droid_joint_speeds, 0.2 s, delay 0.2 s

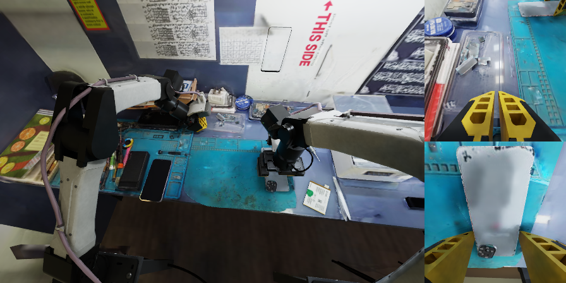R joints 28 111 70 -49 1 24, 299 -153 16, 0 -1 -100, 7 -100 1, 67. L joints -12 142 109 -48 44 75, 468 97 18, -1 -70 -71, -100 1 1, 4. Camera 56 -2 560, 53 9 -84, 10 -99 -5

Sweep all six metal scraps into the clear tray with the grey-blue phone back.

[0.00, -0.03, -0.01, 0.01, 0.01, 0.00, 0.13, 0.00, 0.00, 0.00, 0.00, 0.01, 0.00, 0.82]
